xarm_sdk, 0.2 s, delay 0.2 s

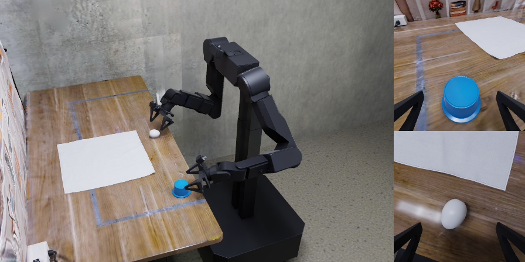R 479 -132 67, 59 15 -79, 26 -97 1, 99. L 487 348 75, 85 -40 -34, -42 -91 0, 99. Base. Camera 949 1600 1243, -31 -77 -56, -93 37 0
right.set_servo_cartesian([478.7, -132.0, 67.1, 179.2, -37.8, 15.5])
right.set_gripper_position(842)
left.set_servo_cartesian([487.0, 347.6, 75.4, 179.9, -70.1, -24.8])
left.set_gripper_position(840)
base.move(0.0, 0.0, 0.0)

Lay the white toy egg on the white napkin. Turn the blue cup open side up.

right.set_servo_cartesian([479.7, -126.3, 67.2, 179.8, -37.9, 15.3])
left.set_servo_cartesian([487.8, 346.6, 73.9, 179.5, -70.1, -24.4])
base.move(-0.1, 0.0, 0.0)
